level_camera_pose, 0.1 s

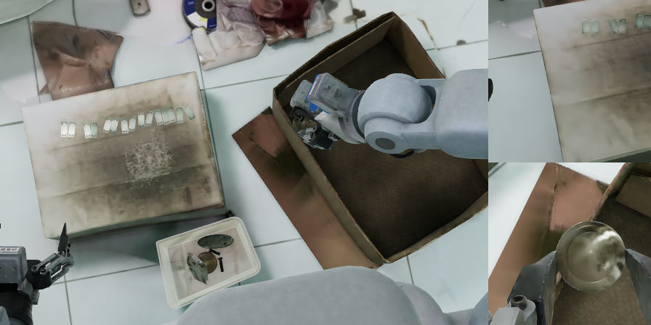R 106 1238 285, -30 94 17, 45 -2 89, 40. L -331 1179 110, 0 56 83, 100 0 0, 101. Camera 1440, 0 98 17, 100 0 0
R527809321470594517545498589040 L417795277500556583600500500101

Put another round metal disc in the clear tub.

R516810307471594515545500589028
